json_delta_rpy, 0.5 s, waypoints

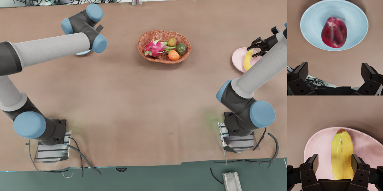R 447 -706 55, 9 48 -87, -49 -74 -46, 53. L 572 368 175, 34 55 -77, -84 54 1, 85. Camera -181 8 985, 36 0 -93, -4 -100 -1

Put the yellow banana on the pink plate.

{"right": {"position": {"x": -7.7, "y": -37.8, "z": 89.5}, "rotation": {"roll": -0.3, "pitch": -0.2, "yaw": 0.0}, "grip": 0.94}}
